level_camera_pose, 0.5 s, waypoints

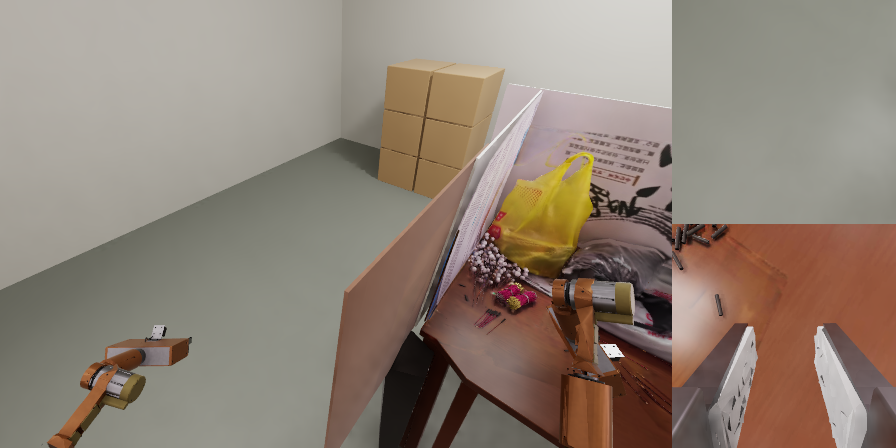R 533 633 359, 56 83 -3, -6 1 -100, 19. L -452 778 535, 1 68 73, 100 -2 0, 84. Base. Camera 753, 0 58 82, 100 0 0
R633658340556583497494501400019 L387695384501568573600498500084 B500500500

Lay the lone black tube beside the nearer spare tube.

R633658340556583497494501400018 B525495524
